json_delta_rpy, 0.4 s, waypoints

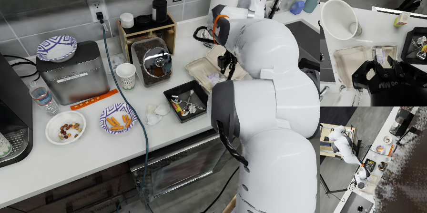R 448 -582 108, -1 1 -100, 27 96 0, 45. Camera 166 107 758, 42 -41 -81, -69 -72 0

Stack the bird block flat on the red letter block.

{"arm": {"position": {"x": 1.0, "y": 2.7, "z": -64.1}, "rotation": {"roll": -0.3, "pitch": 0.1, "yaw": 0.5}}}
